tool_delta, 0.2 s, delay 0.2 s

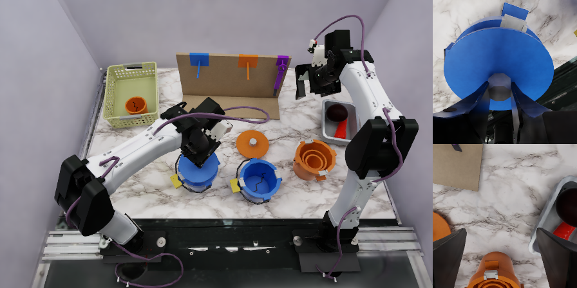R 332 666 579, -7 86 50, 99 0 14, 89. L -56 701 333, 17 96 20, 75 1 -67, 26. Camera 852, 0 87 49, 100 0 0

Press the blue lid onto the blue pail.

R500500500500500500501 L494500507500500500474
